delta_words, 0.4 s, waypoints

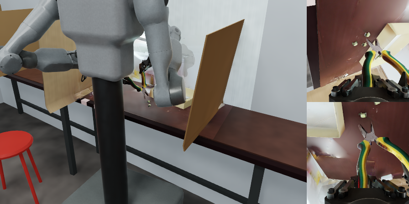R -64 427 1389, -46 71 53, -67 11 -73, 22. L -121 460 1312, 88 47 1, 24 -47 85, 21. Camera 604, 0 40 92, 100 0 0

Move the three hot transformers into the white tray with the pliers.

R right 3 down 11 away 2 tipaway 0 close 22 L down 12 near 1 tipaway 0 close 21
